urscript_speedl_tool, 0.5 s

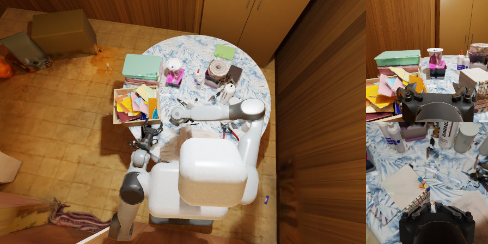R 80 1161 464, 26 91 34, 79 0 -61, 13. L -159 1135 436, 20 25 95, 98 0 -21, 89. Camera 1338, 2 94 34, 100 -2 0

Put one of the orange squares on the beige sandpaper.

speedl(in_tool([-0.008, 0.006, -0.006, 0.00, 0.00, 0.00]), a=5) # right
rq_move(242) # right
speedl(in_tool([0.000, 0.000, 0.000, 0.00, 0.00, 0.00]), a=5) # left
rq_move(0) # left
